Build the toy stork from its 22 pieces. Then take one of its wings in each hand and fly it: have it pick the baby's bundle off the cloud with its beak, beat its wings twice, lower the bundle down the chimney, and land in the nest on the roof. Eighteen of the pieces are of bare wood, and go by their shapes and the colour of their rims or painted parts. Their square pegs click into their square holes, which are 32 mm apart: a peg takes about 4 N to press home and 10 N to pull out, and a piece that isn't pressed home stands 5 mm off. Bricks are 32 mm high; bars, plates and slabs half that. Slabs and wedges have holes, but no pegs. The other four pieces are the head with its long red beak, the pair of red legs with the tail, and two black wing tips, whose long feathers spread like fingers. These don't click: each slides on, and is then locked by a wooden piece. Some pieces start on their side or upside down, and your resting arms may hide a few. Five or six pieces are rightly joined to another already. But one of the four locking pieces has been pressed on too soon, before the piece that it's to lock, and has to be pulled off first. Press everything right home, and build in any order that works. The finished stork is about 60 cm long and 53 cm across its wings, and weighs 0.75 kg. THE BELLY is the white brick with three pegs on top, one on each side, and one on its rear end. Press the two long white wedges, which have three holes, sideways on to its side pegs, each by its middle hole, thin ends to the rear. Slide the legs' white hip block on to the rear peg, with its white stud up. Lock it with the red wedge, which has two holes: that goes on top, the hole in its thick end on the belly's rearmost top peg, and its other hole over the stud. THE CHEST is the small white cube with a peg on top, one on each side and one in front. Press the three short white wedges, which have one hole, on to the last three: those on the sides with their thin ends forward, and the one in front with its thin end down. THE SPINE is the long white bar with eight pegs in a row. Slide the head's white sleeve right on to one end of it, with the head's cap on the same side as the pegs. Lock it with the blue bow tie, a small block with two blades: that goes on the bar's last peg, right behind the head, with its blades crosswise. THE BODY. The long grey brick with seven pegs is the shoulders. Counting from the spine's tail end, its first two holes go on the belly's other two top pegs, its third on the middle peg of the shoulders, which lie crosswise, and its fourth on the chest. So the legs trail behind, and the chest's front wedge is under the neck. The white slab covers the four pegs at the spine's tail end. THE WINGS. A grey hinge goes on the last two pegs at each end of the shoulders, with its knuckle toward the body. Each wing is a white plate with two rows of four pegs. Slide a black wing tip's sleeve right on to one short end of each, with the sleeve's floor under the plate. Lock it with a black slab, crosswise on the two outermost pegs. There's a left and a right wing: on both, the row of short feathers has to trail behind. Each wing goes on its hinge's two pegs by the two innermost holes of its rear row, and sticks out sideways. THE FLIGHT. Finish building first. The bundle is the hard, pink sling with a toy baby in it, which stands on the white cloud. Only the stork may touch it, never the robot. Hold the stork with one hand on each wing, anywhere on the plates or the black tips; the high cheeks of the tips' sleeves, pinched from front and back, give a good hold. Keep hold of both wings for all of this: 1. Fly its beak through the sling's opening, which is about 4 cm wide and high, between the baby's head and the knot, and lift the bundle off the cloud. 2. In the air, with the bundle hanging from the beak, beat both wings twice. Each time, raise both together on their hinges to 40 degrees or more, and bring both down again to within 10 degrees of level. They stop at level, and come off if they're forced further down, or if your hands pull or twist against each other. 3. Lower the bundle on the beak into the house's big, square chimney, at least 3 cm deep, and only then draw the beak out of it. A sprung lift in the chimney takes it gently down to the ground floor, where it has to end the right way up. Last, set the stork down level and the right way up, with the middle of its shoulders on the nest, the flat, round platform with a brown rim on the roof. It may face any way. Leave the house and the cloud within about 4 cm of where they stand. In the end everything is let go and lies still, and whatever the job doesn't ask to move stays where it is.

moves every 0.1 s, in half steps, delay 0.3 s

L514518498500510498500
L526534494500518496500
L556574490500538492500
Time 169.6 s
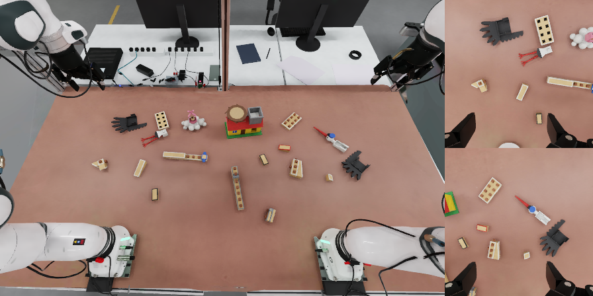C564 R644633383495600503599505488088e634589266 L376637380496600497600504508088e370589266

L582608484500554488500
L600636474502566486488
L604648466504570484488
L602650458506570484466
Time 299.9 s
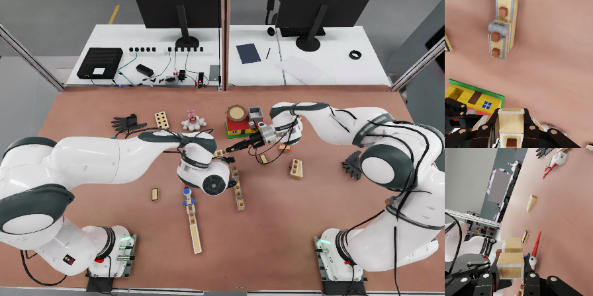C564 R503713355407524473514592536032e612609304 L497717345505582557407525472031e398599282

L494502496
L496502498
hold
hold
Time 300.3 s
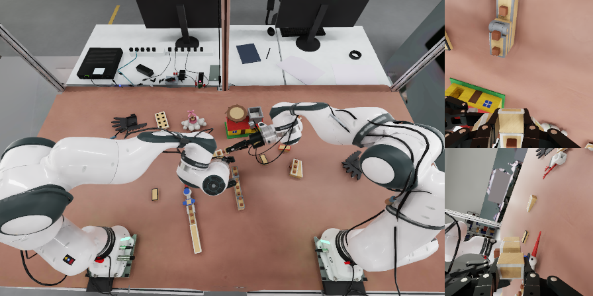C564 R503713355407524473514592536032e612609304 L497717345505582557407525472031e398598282

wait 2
R498500498498500498490
R494502496
R494502496
R494504498
R496504500
R496504500
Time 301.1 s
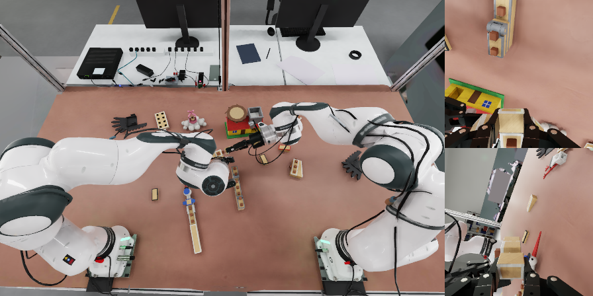C564 R503713354407524473514592536032e612609304 L496717344505582557407525473031e397598282

R498504502
R498504502
R498502500
hold
hold
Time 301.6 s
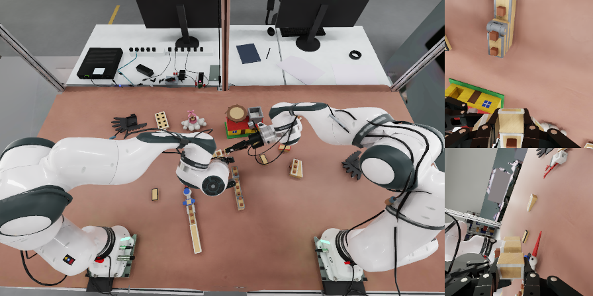C564 R503713354407525473514592536032e612609304 L496717344505582557407525473031e397598282

R498500500
hold
R498500502
hold
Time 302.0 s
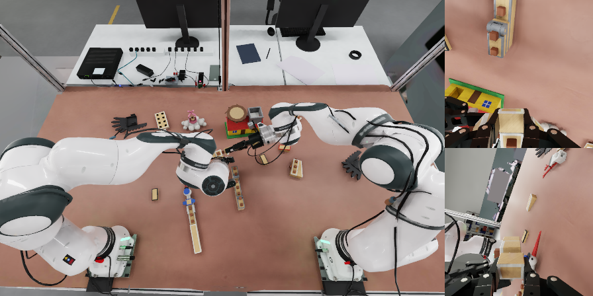C564 R502713354407525473515592535032e612609304 L496717344505582557407525473031e397598282

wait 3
R498500502
R496500502
R496500502
R496502502
R496502502
R496502502
R496502500
R494504500
R492504498
R488506496
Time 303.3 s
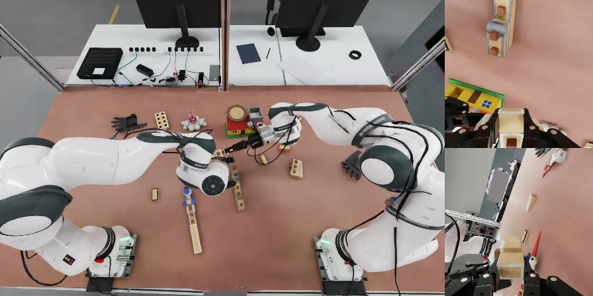C564 R502713354407525473515592535032e612609304 L496717345505582557407525473031e397598282

R484506496
R480508494
R480508492 L502500496
R480508492 L504498496
R482506492 L504498496
R482504492 L506496498
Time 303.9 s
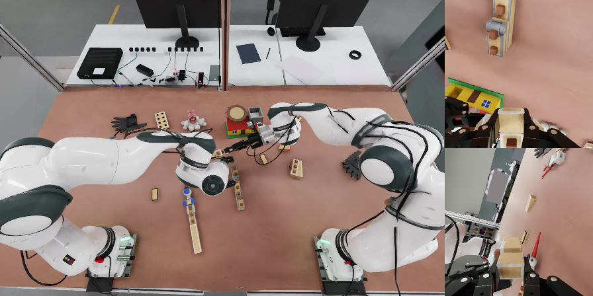C564 R502713354407526474516592535032e612609304 L496717345505582557407525472031e397598282

R484504494 L506496498
R484504494 L506496498
R484504494 L506496498
R484504494 L506496498
R486502494 L508494500
R486502494 L508494500
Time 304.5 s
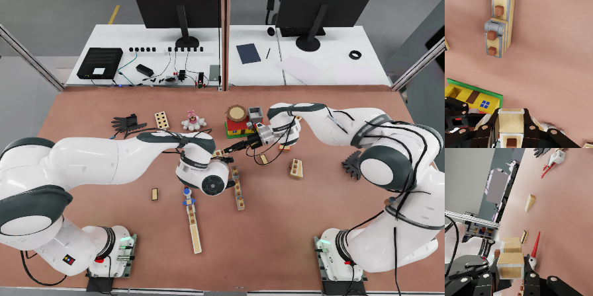C564 R501714354407526474516592535032e611610304 L496718345504582557407524472031e397598282

R488500494 L508492500
R488500494 L508492500
R488500494 L508492500
R488500494 L508492500
R488500494 L508492500
R488500494 L508492500
R488500494 L508492500
R488500494 L508492500
R488500494 L508492500
R504496500 L508492500
R516494502 L508492500
R524492506 L508492500
R532490508 L508492500
R536488508 L508492502
R538488506 L504494504
R536488504 L502496504
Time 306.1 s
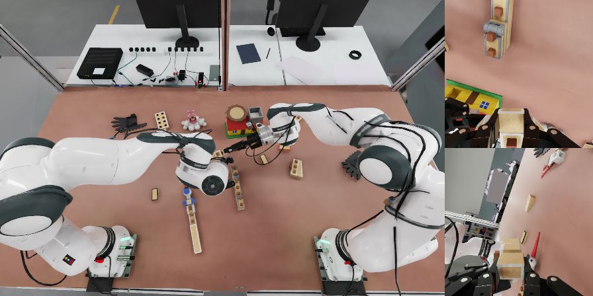C564 R501714354407526474516593535032e611610305 L496718344504582557407524472031e397598282

R534490500
R526492496 L496504502
R520494492 L494504502
R520494492 L494504502
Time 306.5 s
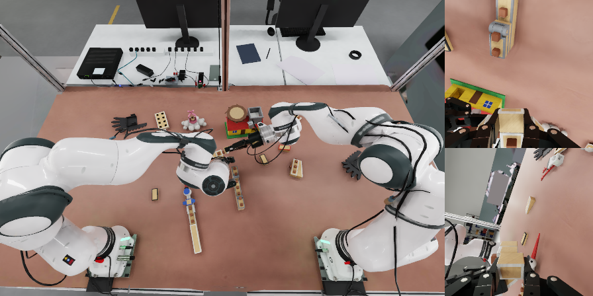C564 R502713356407525474515593534032e612610305 L497717344505582557407525473031e398598281

R516496492 L494504502
R512496490 L494504502
R512496490 L494504502
R512496490 L494504502
R512496490 L494504502
R512496490 L494504502
R512496490 L494504502
R512496490 L494504502
R512496490 L494504500
R512498492 L496504500
R514500496 L496504498
R512500498 L496504498
R512500500 L496504498
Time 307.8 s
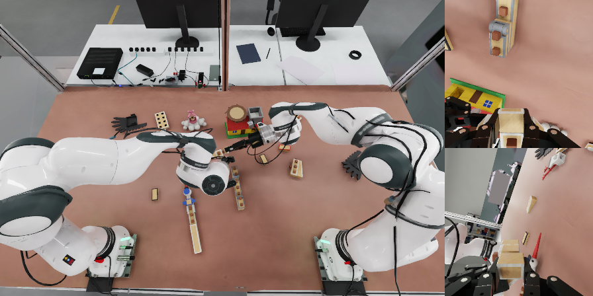C564 R502713355407524473514593534032e612610305 L497716345505582557407525473031e397598282

R508500502 L496504500
R506500502
hold
hold
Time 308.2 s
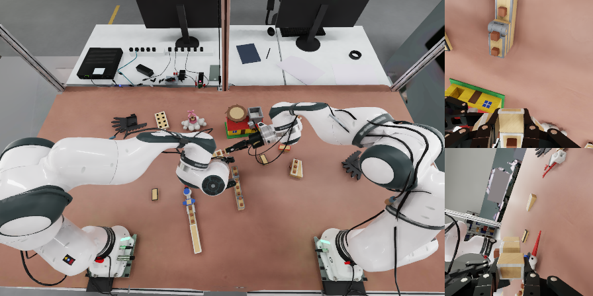C564 R503713354407525473515593535032e612609304 L497717344505582557407525473031e397598282

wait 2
R496498502
R494496502498502500490
R492496502
R492498502
R490498502
R490498502
R490498502
R488498500
R488498500
R488498502
R490498504
R492498506
